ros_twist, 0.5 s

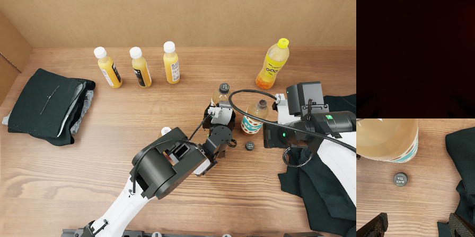R 293 -225 150, 32 2 -95, 2 -100 -2, 59. L 447 -85 68, 99 -12 -6, -12 -99 -2, 56. Camera 49 8 752, 44 7 -89, 4 -100 -6

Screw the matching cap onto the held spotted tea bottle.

right_twist: {linear: {x: -0.001, y: -0.001, z: -0.001}, angular: {x: -0.01, y: 0.00, z: 0.01}}
right_gripper: {position: 0.060}
left_twist: {linear: {x: 0.000, y: -0.001, z: 0.002}, angular: {x: -0.01, y: 0.00, z: 0.00}}
left_gripper: {position: 0.044}
